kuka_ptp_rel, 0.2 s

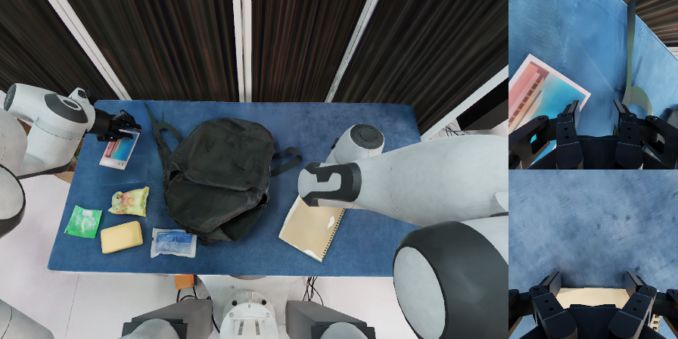R joints 9 19 -6 -144 6 163 -21, 456 -238 13, 0 0 -100, -46 -89 0, 75. L joints 32 38 -12 -107 -38 140 -19, 623 401 39, 23 -45 -86, 39 -77 51, 40. Camera 181 -2 840, 37 0 -93, 1 -100 1

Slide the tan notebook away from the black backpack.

R: PTP_REL {A1 0.29, A2 -1.98, A3 1.34, A4 -3.85, A5 -1.40, A6 2.17, A7 -2.84}
R: GRIP(75.0)
L: PTP_REL {A1 0.12, A2 1.26, A3 -0.14, A4 0.45, A5 -0.14, A6 0.68, A7 0.52}
